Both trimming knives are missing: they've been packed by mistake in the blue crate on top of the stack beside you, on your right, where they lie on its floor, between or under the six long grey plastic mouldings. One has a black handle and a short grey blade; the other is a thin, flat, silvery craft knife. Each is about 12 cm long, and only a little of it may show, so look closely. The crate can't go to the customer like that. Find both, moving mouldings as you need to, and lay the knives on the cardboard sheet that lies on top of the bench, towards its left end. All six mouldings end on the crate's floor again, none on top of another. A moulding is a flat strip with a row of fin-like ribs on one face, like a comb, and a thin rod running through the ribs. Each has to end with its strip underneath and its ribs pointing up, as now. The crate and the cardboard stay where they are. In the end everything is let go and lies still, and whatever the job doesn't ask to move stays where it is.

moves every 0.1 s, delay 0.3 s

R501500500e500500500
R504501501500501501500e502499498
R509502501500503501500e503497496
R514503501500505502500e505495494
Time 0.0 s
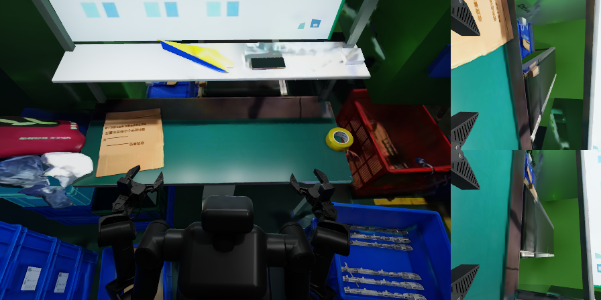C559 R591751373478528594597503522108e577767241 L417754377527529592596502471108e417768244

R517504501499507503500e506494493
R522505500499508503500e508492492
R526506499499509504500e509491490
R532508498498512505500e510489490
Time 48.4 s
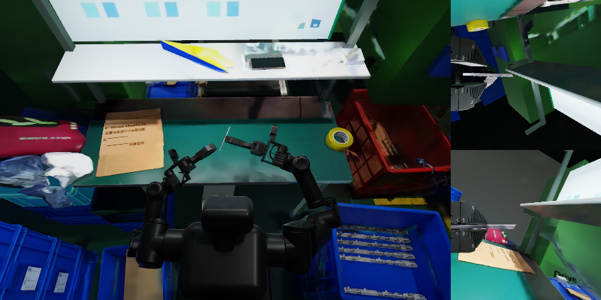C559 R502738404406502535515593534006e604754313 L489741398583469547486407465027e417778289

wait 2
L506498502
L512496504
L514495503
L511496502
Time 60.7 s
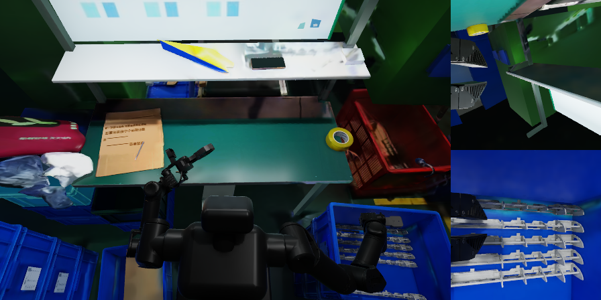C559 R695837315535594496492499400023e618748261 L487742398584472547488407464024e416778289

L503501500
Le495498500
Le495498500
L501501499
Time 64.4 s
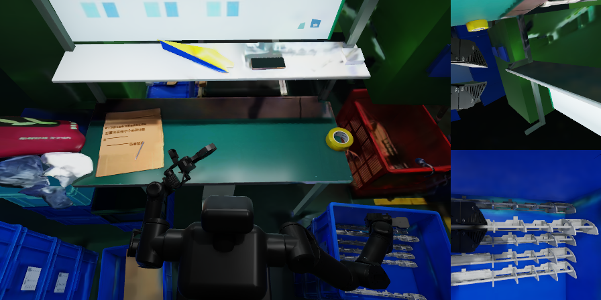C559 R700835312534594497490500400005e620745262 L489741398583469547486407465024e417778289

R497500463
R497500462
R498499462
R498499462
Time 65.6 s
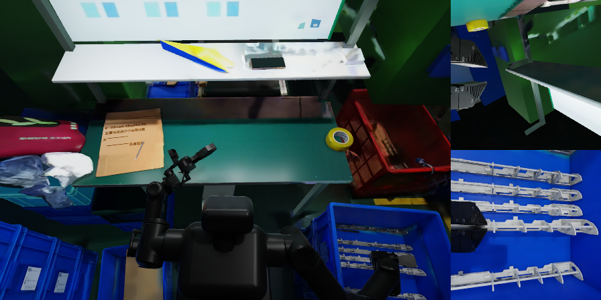C559 R697843274535594496490500400005e611743239 L489741398583469547486407465024e417778289

R501504501500500500518
R501501501500500500518
R501501501500500500515
R500501500500500500506
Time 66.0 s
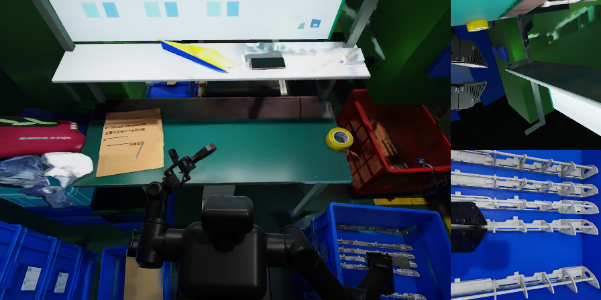C559 R696851274534594496490500401006e612746243 L489741398583469547486407465024e417778289

hold
hold
hold
hold
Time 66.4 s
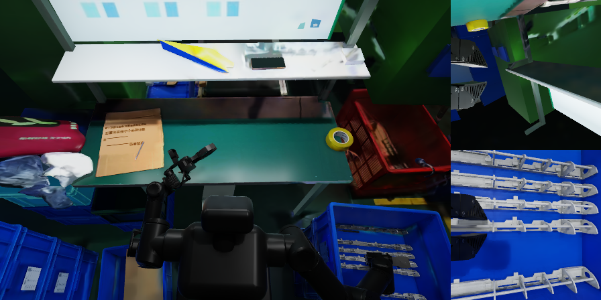C559 R696851274534594496490500401022e612746243 L489741398583469547486407465024e417778289

R493483505501499500493
R486465510502499501493
R490473522505499502495
R494489531507499502500
R494496532507500502500
R495497535508500503500
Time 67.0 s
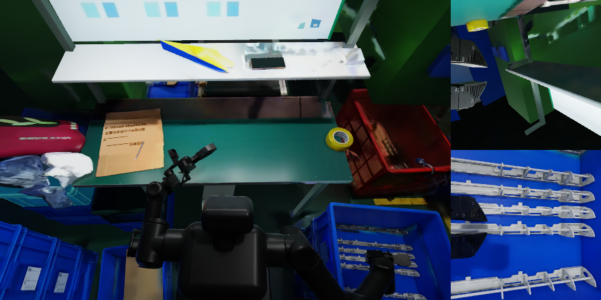C559 R692843279532595500491503400016e610745239 L489741398583469547486407465024e417778289

R496498537508499503500
R497498534507499503500
R494500533507500503500
R494500533507500503500
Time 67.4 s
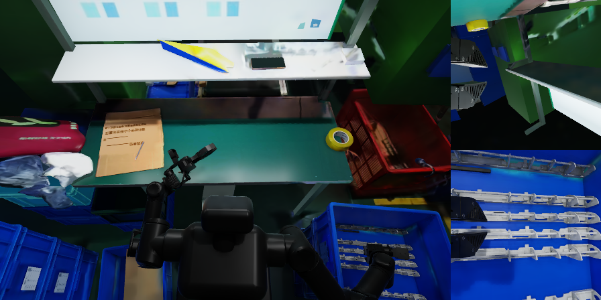C559 R690842291529595509491512401016e610746241 L489741398583469547486407465024e417778289

R495500532507499503500
R498499520504499502500
R498500515503500502500
R497500516503500502500
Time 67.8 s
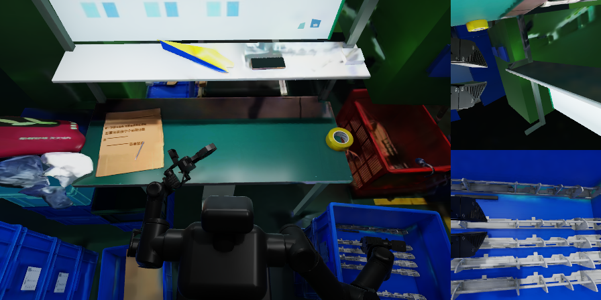C559 R688842306525595520491522403016e612748246 L489741398583469547486407465024e417778289

R497500516504500501500
R498499514503500501500
R498500510502500501500
R499500509
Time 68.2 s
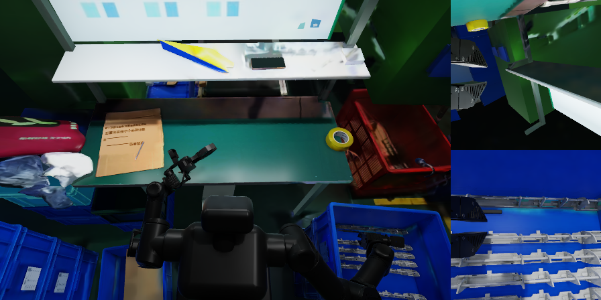C559 R687842312523594524491527404016e612749249 L489741398583469547486407465024e417778289

R499500508502500501500
R499500508
R499500507502500501500
R499500507
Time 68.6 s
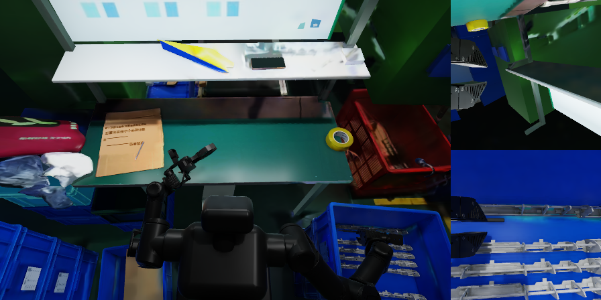C559 R686842315522594527491529405016e613750250 L489741398583469547486407465024e417778289

R500500504
R500500502
hold
hold
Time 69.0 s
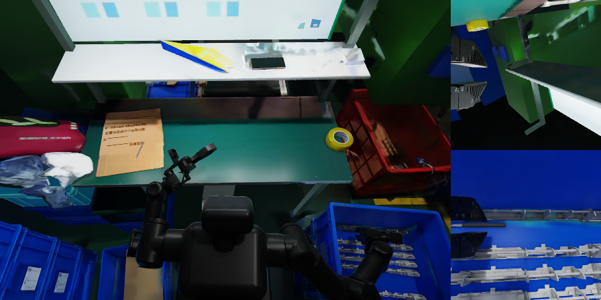C559 R686842317521594528491531405016e613750251 L489741398583469547486407465024e417778289

R503513504
R505523508
R503521506
R503516505499500500500
R504515505
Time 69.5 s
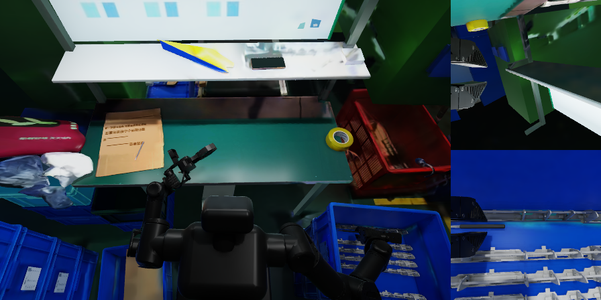C559 R687845319521594529491531405016e614750253 L489741398583469547486407465024e417778289

R503513505
R503511503
R503509502
R502507502
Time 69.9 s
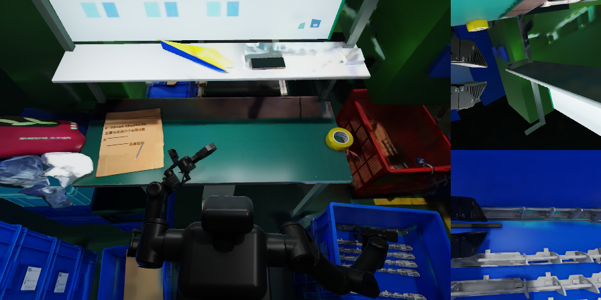C559 R688853321521594528491530405016e616751260 L489741398583469547486407465024e417778289

R501505502
R501505502
R502506502
R502506502
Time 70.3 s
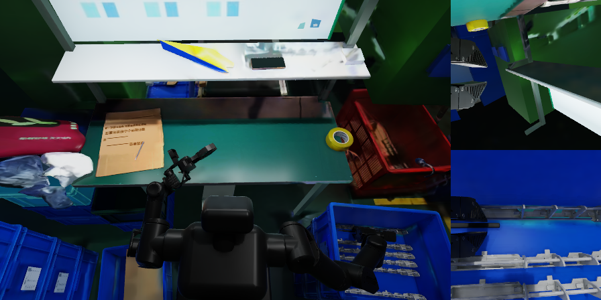C559 R688856322521594528491530405016e616752264 L489741398583469547486407465024e417778289

R502503501
R500502499
R499502498
R499502498
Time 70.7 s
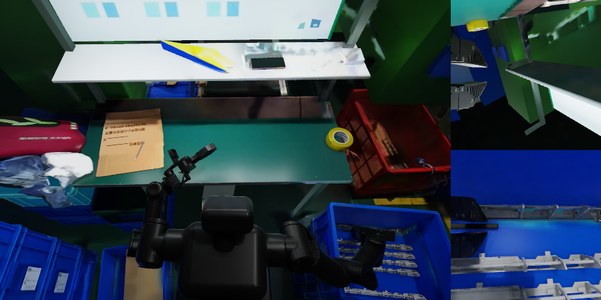C559 R689857323521594528491531405016e617752266 L489741398583469547486407465024e417778289

R499502498
R499502498
R499502498
R499502498
R499502498
R499502498
R499502498
R499502498
R499502498
R499501499
R499500499
R499500499499500501495
R499501499499500501495
hold
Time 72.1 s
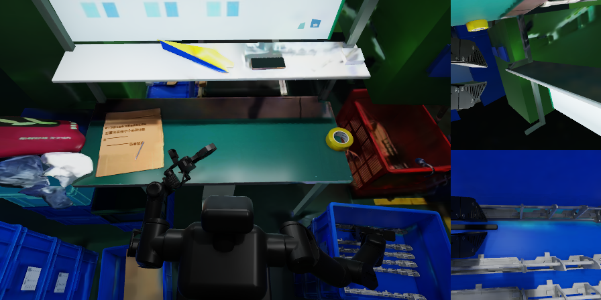C559 R689857323521594528491531405016e617752267 L489741398583469547486407465024e417778289

hold
hold
hold
hold
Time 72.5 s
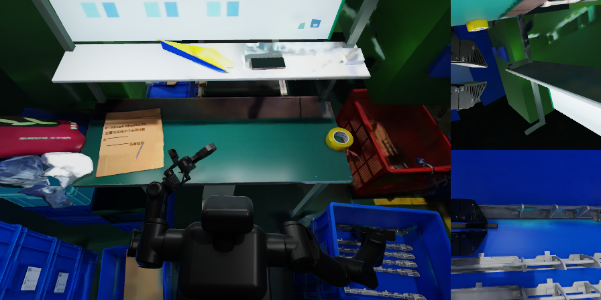C559 R689858323520594527490530405012e617751267 L489741398583469547486407465024e417778289

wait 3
R500501500500500500489
R500501500500500500489
R500500499500500500492
R500500499500500500492
R500500499500500500492
R495478492
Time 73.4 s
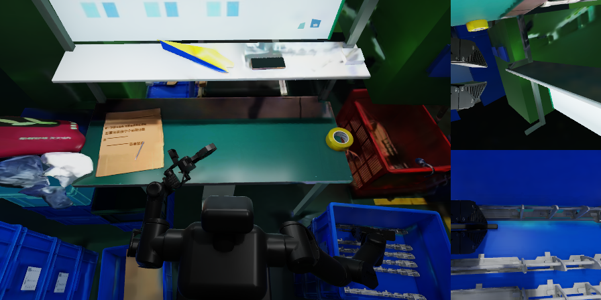C559 R689858323520594527490530405008e617751266 L489741398583469547486407465024e417778289

R491457486
R494445484501501497492
R493443484501501495492
R492443484501502495492
R492443485500503494492
R492443486500503494492
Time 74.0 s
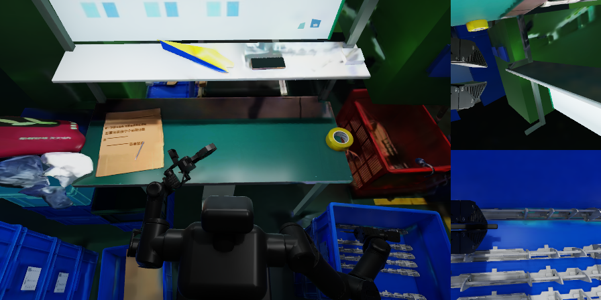C559 R685842318521594526490529405008e612750252 L489741398583469547486407465024e417778289

R491443487501503494492
R497465492501502495492
R501487498
R502497499
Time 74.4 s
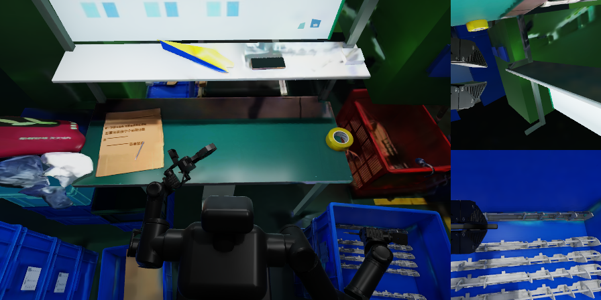C559 R680820311528593524488529405008e605749238 L489741398583469547486407465024e417778289

R502497500
R502497500
R502497500
R503497500
R503497500
R502498500
R502498500
R502498500
R501498500
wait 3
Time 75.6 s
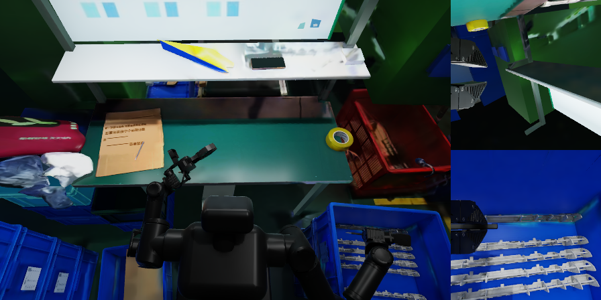C559 R680814310531592525487530405008e601749235 L489741398583469547486407465024e417778289

hold
R501478502504503497492
R501456505508507494492
R501448509511508493492
R500448513511507493492
R501449516511507493492
R502449520512507493492
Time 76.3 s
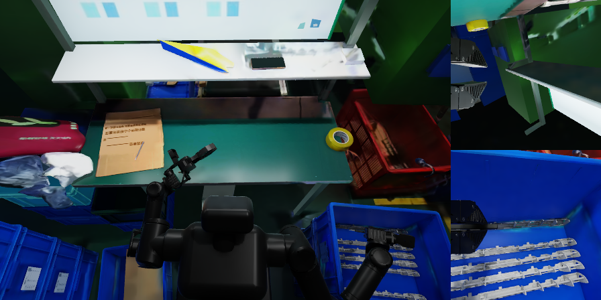C559 R680800311540587530483539410008e598751233 L489741398583469547486407465024e417778289

R503451523511508492492
R504452526511508492492e503508511
R504455531512507492492e507506514
R504458532511507492492
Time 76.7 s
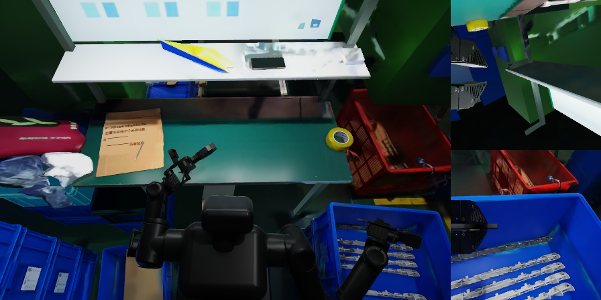C559 R681782317551578536478552418008e595755235 L489741398583469547486407465024e417778289

R504461537512507492492
R505461540512507492492
R506464543512507493492
R507465545513507492492
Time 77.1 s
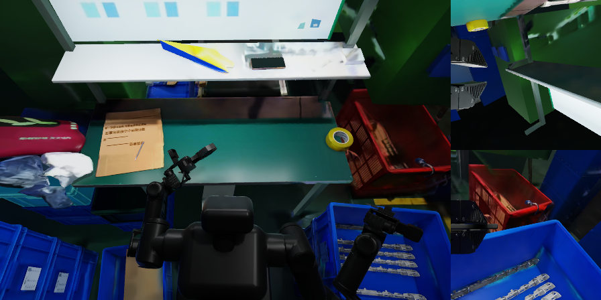C559 R685763328565564540476568430008e597758242 L489741398583469547486407465024e417778289

R502482528507503496492e510502522
R498497512e505498505
R500502502
R499503501
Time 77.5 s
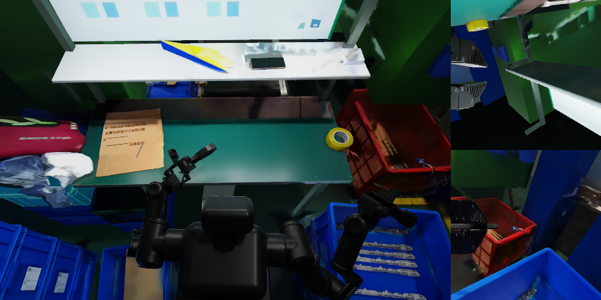C559 R688749343577550541477581445008e602762256 L489741398583469547486407465024e417778289

R499502501
R499502501
R499502501
R499502501
R499502501
R500502501
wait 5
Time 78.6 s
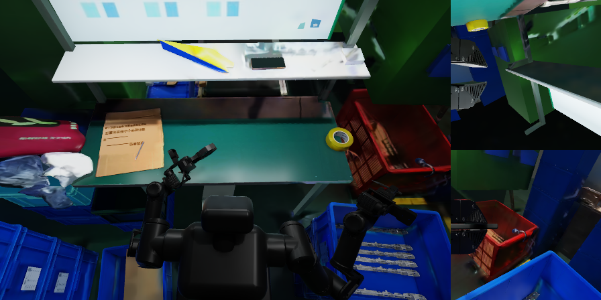C559 R688749344576549542477581446008e603762257 L489741398583469547486407465024e417778289

hold
R497501507500498500492e500501502
R489503525501493499492e500503506
R476504550502486497492e500504512
R460506572503479497492e500506518
R441505590504473497492e500507524
R420502601506468496492e499507528
R396499605509463495492e499506530
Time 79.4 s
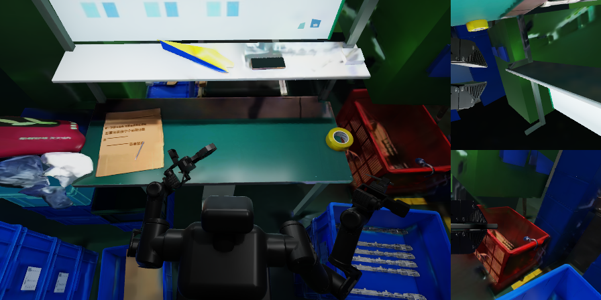C559 R681750359571546554488582445008e603763260 L489741398583469547486407465024e417778289

R374495600511460496492e498505532
R355491587512458498492e498504534
R340486569513456499492e498502535
R404491534507475499492e499501521
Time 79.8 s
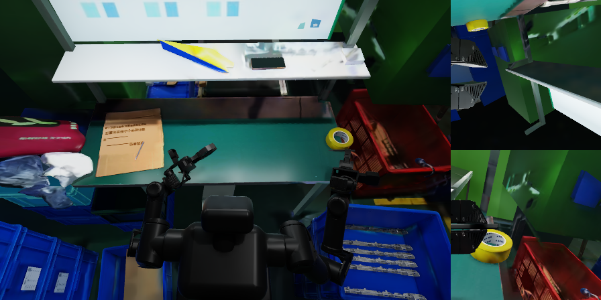C559 R644750401538534586520588456008e603765271 L489741398583469547486407465024e417778289

R402490519507475500493e498500521
R362483513512464502493e498499527
R339485496512458503493e497498530
R358486477510461504493e498496527
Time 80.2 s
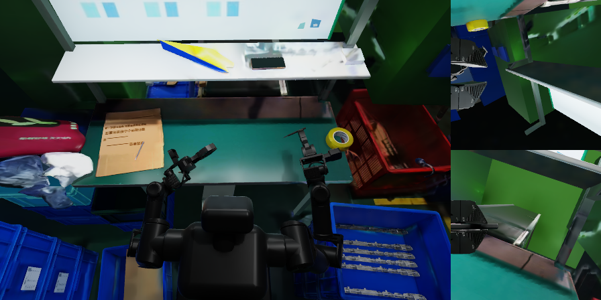C559 R592746424491520598536592485008e602766282 L489741398583469547486407465024e417778289

R378488464508465504493e498496524
R402492459507471504493e498496520
R425494460505476504493e499496516
R448497468502482503493e499497513
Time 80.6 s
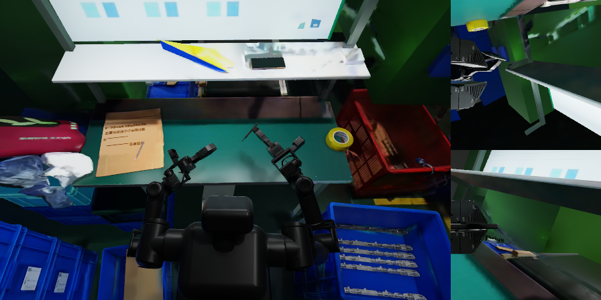C559 R532740420438502579529593520008e601765293 L489741398583469547486407465024e417778289

R471498481502490501493e499498508
R490499493501496500493e500499503
hold
hold
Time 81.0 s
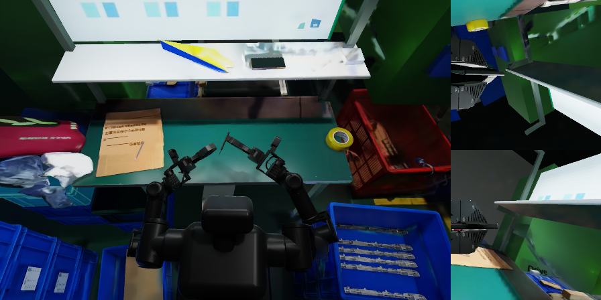C559 R504738405417494556516593533008e600764299 L489741398583469547486407465024e417778289

R500498501
R500498501
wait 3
L507499501
L512497503
L514495503
L511495502
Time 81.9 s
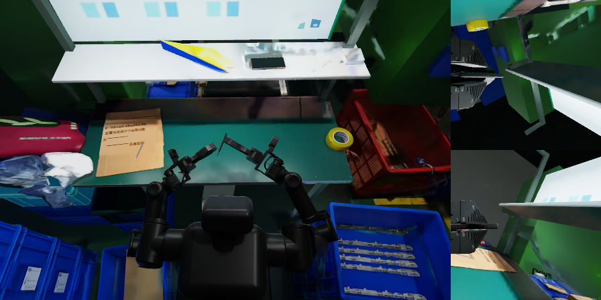C559 R502737404416494554515593534008e600764299 L489741398583470547486407465024e417778290

L509496502
L508496502e497498503
L507496502e495498503
L507497500
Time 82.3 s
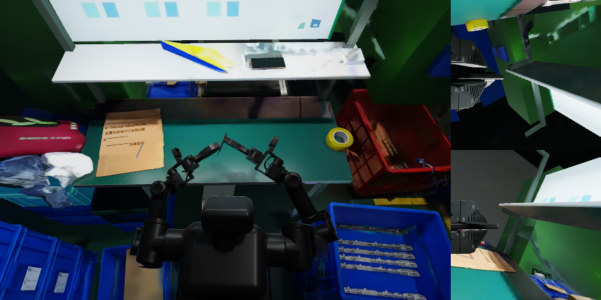C559 R502737404416494554515593534008e600764299 L494741399583470547486407466024e419778291

L507497500
L506497501
L504497500500500499476
L502498500500500499476
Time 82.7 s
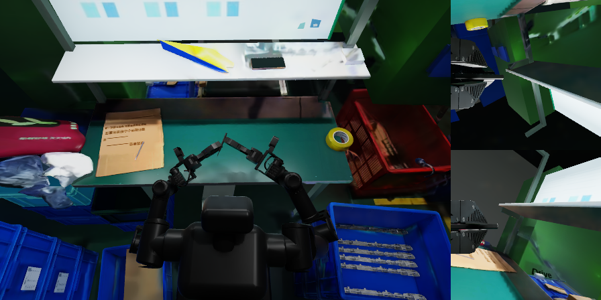C559 R502737404416494554515593534008e600764299 L496740400583470547486407466024e419778292

L501499500500500500485e496499500
L501500500500500500492e496499500
L501500500500500500492
L501500500500500500492
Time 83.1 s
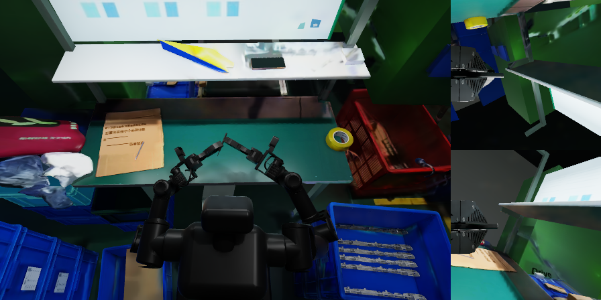C559 R502738404416494554515593534008e600764299 L497739400582469547485407466008e419778292

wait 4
R500500499500500500517
R500500499500500500517
R500500499500500500514
R501502501500501500505
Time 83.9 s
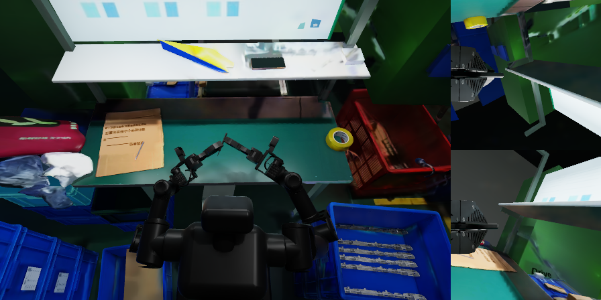C559 R502737404416494554515593534009e600764299 L497739400582469548485407466008e419778292

R501502501
hold
hold
R501502501
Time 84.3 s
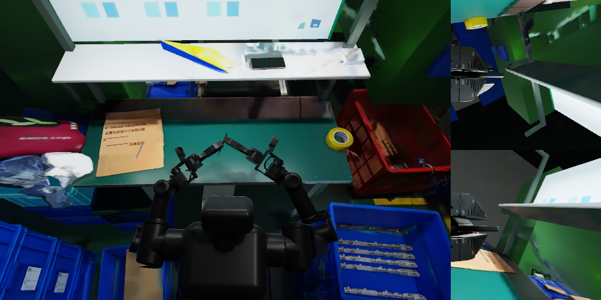C559 R502737404416493554515593534023e600764299 L498739400582469547485407466009e418778293

R508502498499500500510 L486500506501499504492
R514501495500500500510 L472501512501498508492
R517501494500500499507 L463501517501496510492
R511502496 L477500510501497506492
R513501495500500500510 L478504508501497508492
R517501492500500500510 L472509508501497512492
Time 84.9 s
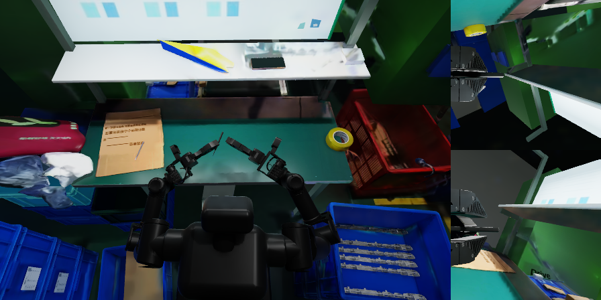C559 R506737402416493554515593534032e603763296 L489740404584476549494407465009e412775294

R517503494499501499507 L470506509502496511492
R518503493499500499511 L472509508502496512492
R521502490500500500510 L469514507502495516492
R517502494500501500507 L476509505501496511492
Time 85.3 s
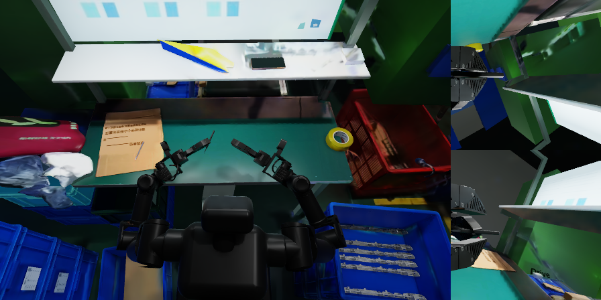C559 R511737400416493554515593534040e607761293 L480742406584486552507407463009e405771295

R516503493499500499512 L478509503501497511492
R521501491499500500510 L473514504501496515492
R516502495500500500507 L478507505501496510492
R505503498 L480508503501497511492
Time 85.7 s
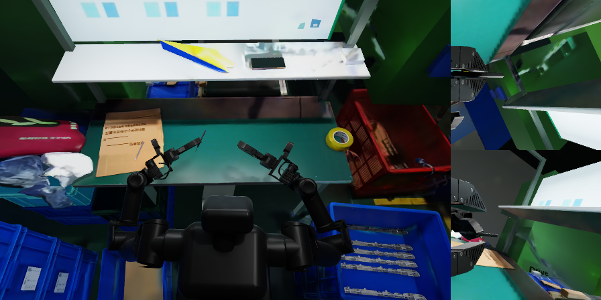C559 R518737397416493554515593534051e611758288 L470746409583500556525411462009e398766295

R502503500 L473515504502496516492
R502502501 L478507504502497510492e492493497
R501502501 L480508502501497510492
R501502501 L472513505502495515492
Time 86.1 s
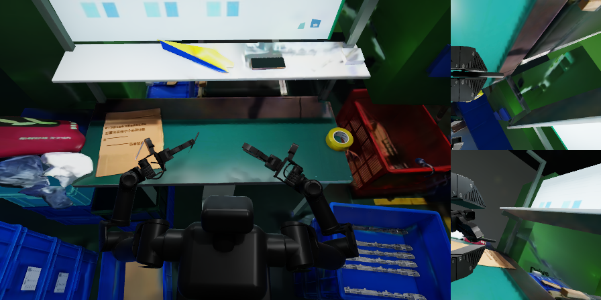C559 R523737395416493554514593535059e614756285 L460751411578514561544418463009e392762294

R501502501 L479507504502497510492
R501502501 L481508502501498510492
R501502501 L472514504501496515492
L479508504501497510492
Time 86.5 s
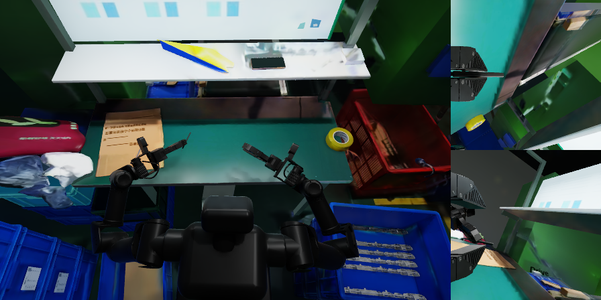C559 R523737395416493554514593535059e614756285 L450755413571526566560429463009e387757292

L480509503501497510492
L472514504501496516492
L480508502501497511492
L481507503502497510492
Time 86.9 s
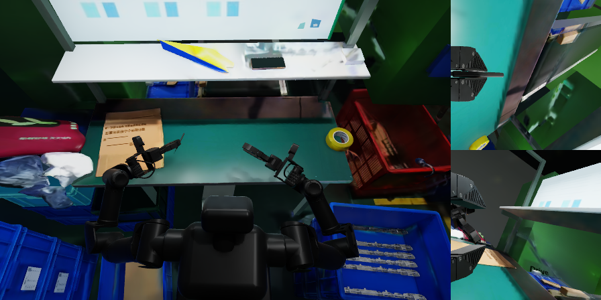C559 R523737395416493554514593534059e614756285 L441759414563535569572440465009e384754291

L472513505502496515492
L481507503501497510492
L481508502501497510492
L472513504502496515492
